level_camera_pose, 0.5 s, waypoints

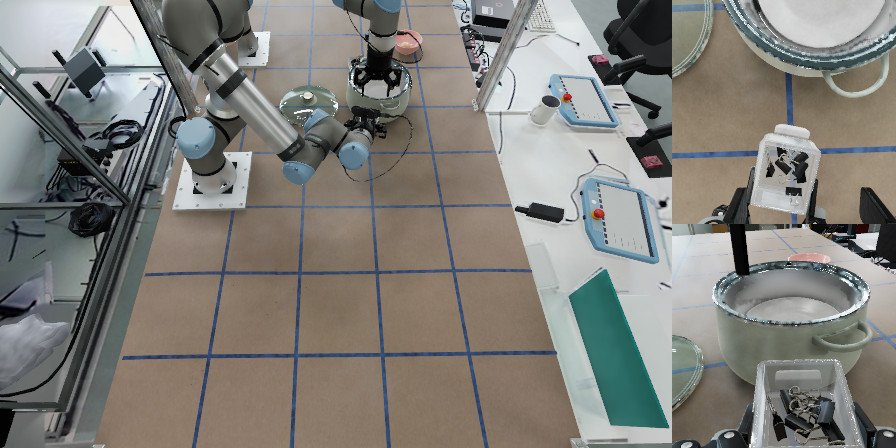R 108 876 883, 21 46 86, 97 0 -23, 64. L 124 781 913, 0 100 0, 100 0 -5, 78. Camera 1015, 0 88 48, 100 0 0
R527719471521546586597500477064 L531695478500600500600500495078

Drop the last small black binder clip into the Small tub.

R525735465528545585595500469024
